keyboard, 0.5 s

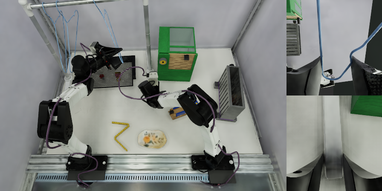R 13 960 582, 1 57 82, 100 -3 1, 34. L -124 629 580, 82 -16 54, -22 -98 4, 52. Camera 980, -4 87 50, 100 4 0

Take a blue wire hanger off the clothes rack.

R> x34 L> d1 r1 s1 e1 x41
